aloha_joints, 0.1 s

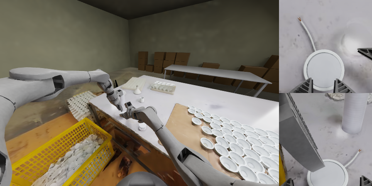R joints -31 2 -36 -101 17 -64 -9, 614 169 95, 65 47 -60, 59 -81 0, 87. L joints -44 42 105 -74 -84 62 -12, 640 213 109, 23 -17 -96, -60 -80 -1, 28. Base. Camera 45 24 646, 87 0 -50, 0 -100 0
[-0.769, 0.737, 1.829, -1.298, -1.473, 1.081, -0.205, 0.23, -0.535, 0.026, -0.637, -1.756, 0.296, -1.108, -0.154, 0.72, 0.000, 0.000, 0.000]

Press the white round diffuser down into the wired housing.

[-0.812, 0.817, 1.821, -1.400, -1.503, 1.122, -0.172, 0.23, -0.548, 0.023, -0.619, -1.844, 0.307, -1.188, -0.167, 0.72, 0.000, 0.000, 0.000]
